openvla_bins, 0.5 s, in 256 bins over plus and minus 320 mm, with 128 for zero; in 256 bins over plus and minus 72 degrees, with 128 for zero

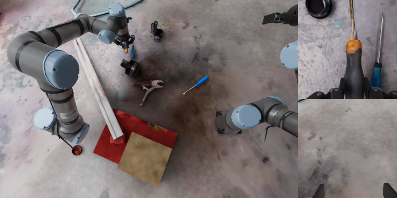R 534 -331 742, -2 -23 97, 100 0 1, 88. L -155 -352 1143, 0 27 96, 99 -10 2, 33. Camera 1060, -1 -27 -96

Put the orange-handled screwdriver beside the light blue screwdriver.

128 128 128 128 128 128 255 125 129 128 128 129 130 0
